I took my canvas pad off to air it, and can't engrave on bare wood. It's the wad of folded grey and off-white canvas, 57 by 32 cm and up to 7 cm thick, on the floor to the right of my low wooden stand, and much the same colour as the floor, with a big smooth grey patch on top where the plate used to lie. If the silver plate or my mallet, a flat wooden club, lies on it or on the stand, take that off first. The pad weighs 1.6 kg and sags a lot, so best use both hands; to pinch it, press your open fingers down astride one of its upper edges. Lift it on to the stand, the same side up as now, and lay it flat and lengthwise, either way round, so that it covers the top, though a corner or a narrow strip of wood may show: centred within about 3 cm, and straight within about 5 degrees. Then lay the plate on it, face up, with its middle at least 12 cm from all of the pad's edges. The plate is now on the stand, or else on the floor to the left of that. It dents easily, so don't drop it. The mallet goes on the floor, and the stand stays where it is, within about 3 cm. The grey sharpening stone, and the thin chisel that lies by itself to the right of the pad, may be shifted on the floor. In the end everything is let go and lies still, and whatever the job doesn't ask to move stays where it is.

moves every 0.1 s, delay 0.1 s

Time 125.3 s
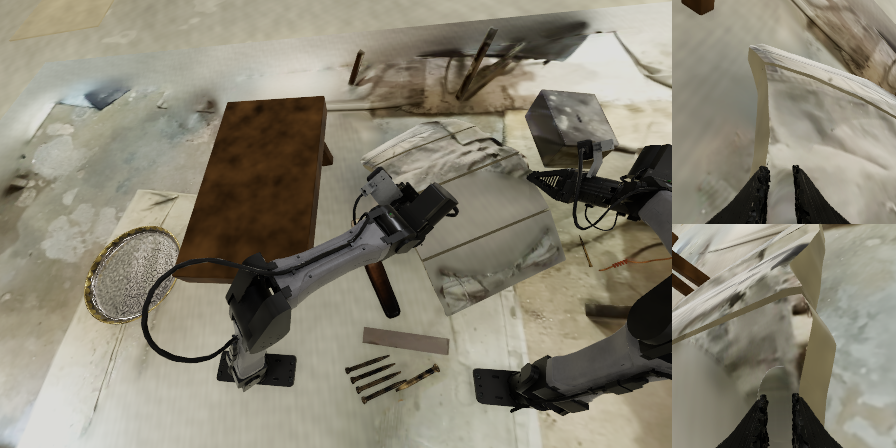C563 R594644343436538566572558537013 L512643342493551586578449537014

R488443469500514499490 L489441507499514498490
R487444470499514499490 L490441507498515499490
R484449471496515500490 L488442508497515500490
R480453472494515501490 L486444508496515501490
R474455473493514502490 L480446507496515501490
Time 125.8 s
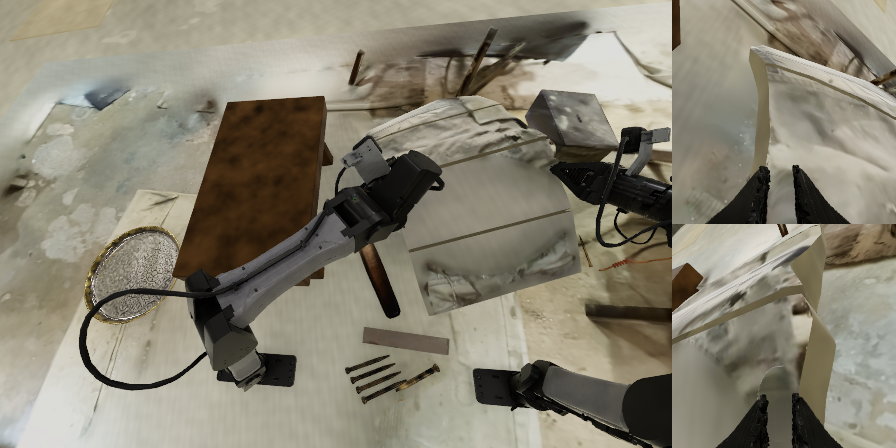C563 R589618331448535577579555528013 L508619342507549587581446524014

R471454475494513501490 L477446506496514501490
R467449477495512500490 L474444505497513499490
R465444479497512499490 L472441505498513498490
R461445481499511498490 L469443505499512497490
R460448482500511498490 L467447506499512497490
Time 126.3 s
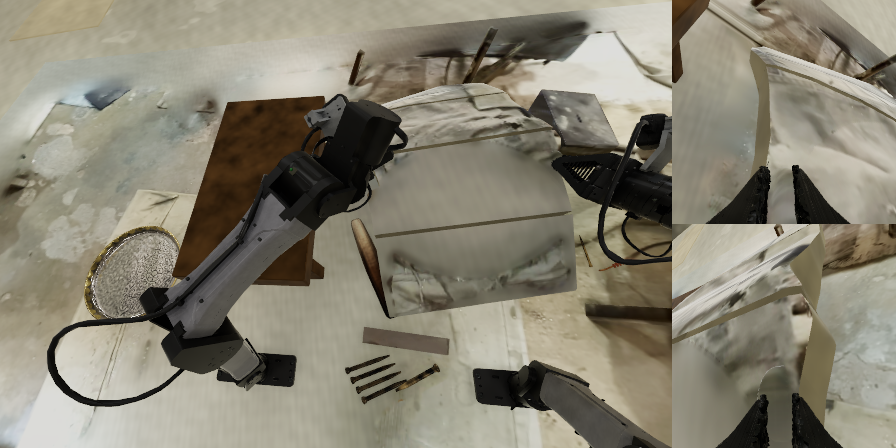C563 R575599321457539581580559515013 L496598342515552584585450516014

R457458487500510497490 L464457508499511497490
R457465492500510497490 L462464511499511496490
R454473499501510496490 L459474515500510495490
R453477505503510495490 L457479518500510495490
R451482514505510494490 L454485522502509494490
